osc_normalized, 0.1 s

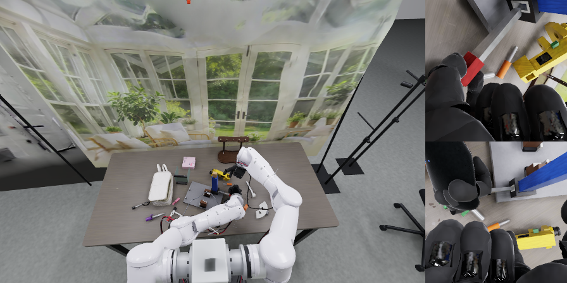R 512 -138 166, -31 79 -53, -26 47 84, 72, tips -45 -107 209, -32 -196 207, -10 -118 108, 4 -116 106, 15 -113 97. L 450 -159 30, 9 27 -96, 94 -33 -1, 13, tips -8 146 195, -1 153 180, -8 128 111, 4 125 96, 20 119 86. Camera -103 -8 1268, 65 -3 -76, -5 -100 -1

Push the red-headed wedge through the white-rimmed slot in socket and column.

[0.006, 0.011, -0.010, -0.005, 0.024, -0.008, -0.52, 0.000, 0.000, 0.000, 0.000, 0.000, 0.000, 0.000, 0.000, 0.000, 0.000, 0.000, 0.000, 0.000, 0.000, 0.000, 0.000, 0.000, 0.000, 0.000, 0.000, 0.000, 1.00, 0.000, 0.000, 0.000, 0.000, 0.000, 0.000, 0.000, 0.000, 0.000, 0.000, 0.000, 0.000, 0.000, 0.000, 0.000]
